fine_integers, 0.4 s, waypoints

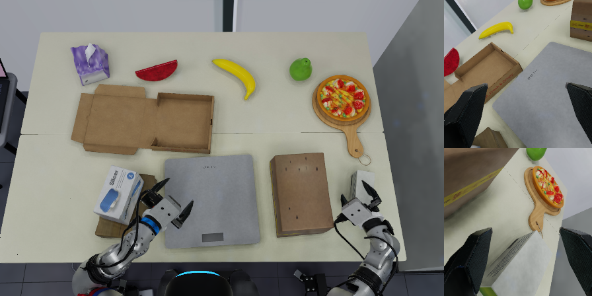R 300 -401 97, 91 15 -38, 38 -67 64, 64. L 297 65 173, 76 -53 -38, -65 -68 -34, 77. Camera 65 -31 1081, 36 -2 -93, -4 -100 0
29998,-40121,9732,21195,10573,15066,6434,29654,6496,17339,22009,-11853,16715,7729

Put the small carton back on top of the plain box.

30128,-41490,9355,22405,7330,16148,7188,29597,13731,19385,22722,-8259,17332,7802
